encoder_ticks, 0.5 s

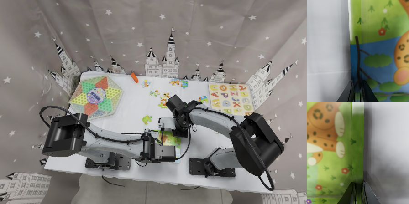R joints 41 82 39 -43 -6 -46, 152 -74 19, -2 12 -99, 100 -4 -3, 10. L joints -87 76 35 -48 -11 -84, 40 47 23, 18 -1 -98, -5 -100 0, 10. Camera -120 20 827, 47 3 -88, 6 -100 0
2511,2980,2489,1553,1976,1521,10,1054,2910,2445,1502,1927,1090,10

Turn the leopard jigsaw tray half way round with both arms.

2506,3020,2525,1584,1944,1400,3,1037,2948,2461,1489,1922,946,4
